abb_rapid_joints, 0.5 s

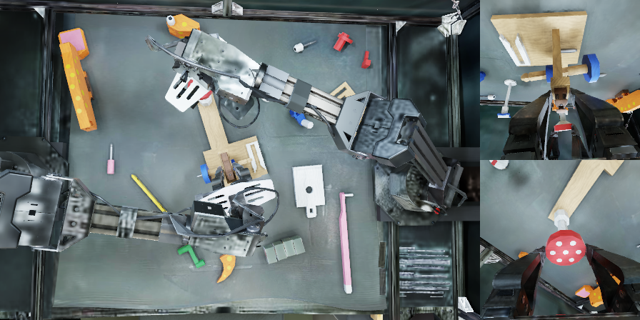R joints -22 45 -52 0 96 -162, 202 55 143, 2 1 -100, -78 62 -1, 51. L joints -9 35 -23 27 90 60, 28 -8 114, 49 13 -86, -30 95 -2, 22. Camera 10 10 846, 5 -6 -100, 1 -100 6
T_ROB_R: MoveAbsJ [-21.6,44.7,-52.4,-0.4,95.9,-162.0], vmax, fine, tool0;
T_ROB_R: g_MoveTo 51.3;
T_ROB_L: MoveAbsJ [-9.0,34.7,-22.7,26.5,90.3,59.5], vmax, fine, tool0;
T_ROB_L: g_MoveTo 21.9;

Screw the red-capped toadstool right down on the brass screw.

T_ROB_R: MoveAbsJ [-21.7,42.2,-47.0,-0.3,93.1,-154.8], vmax, fine, tool0;
T_ROB_R: g_MoveTo 46.8;
T_ROB_L: MoveAbsJ [-8.5,35.7,-23.3,25.9,90.9,59.8], vmax, fine, tool0;
T_ROB_L: g_MoveTo 0.0;
